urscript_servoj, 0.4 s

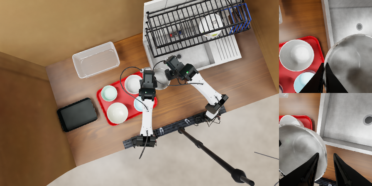R joints 26 114 118 -79 -3 22, 377 -48 215, 19 16 -97, 8 -99 -15, 33. L joints -21 100 93 -58 4 -13, 381 85 207, 36 -22 -91, -21 -97 16, 6. Camera 267 185 1306, 5 -1 -100, -34 -94 -1
servoj([0.4589, 1.9927, 2.0528, -1.3783, -0.0452, 0.3843]) # right
rq_move(168) # right
servoj([-0.3651, 1.7497, 1.6264, -1.0180, 0.0639, -0.2233]) # left
rq_move(239) # left

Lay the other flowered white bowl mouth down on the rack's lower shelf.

servoj([0.4596, 1.9386, 1.9650, -1.3223, -0.0524, 0.3949]) # right
rq_move(165) # right
servoj([-0.3662, 1.7437, 1.6237, -1.0148, 0.0613, -0.2243]) # left
rq_move(255) # left
